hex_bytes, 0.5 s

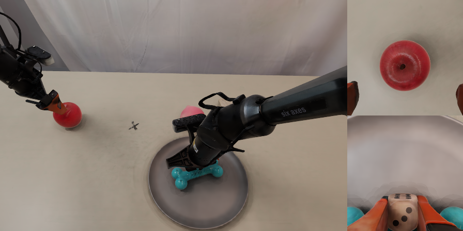R 63 475 290, -9 96 27, 95 0 32, 27. L -342 380 428, 21 94 27, 79 0 -61, 100. Camera 499, 1 71 70, 100 -2 0

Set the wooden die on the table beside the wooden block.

84C80A7678127F57FFFFF800800800800800800000
